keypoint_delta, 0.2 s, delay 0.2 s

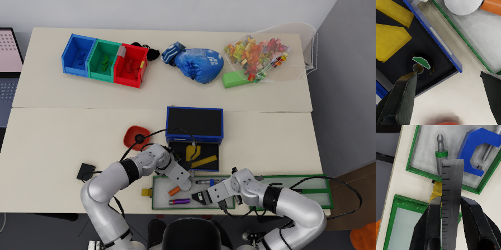R 162 928 149, -2 100 1, -36 -2 93, 16. L -41 932 226, 20 98 7, -65 18 -74, 55. Camera 1018, 2 93 37, 100 -2 0

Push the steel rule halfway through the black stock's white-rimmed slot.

R546488509498500514509501485 L533502477522493467516499485
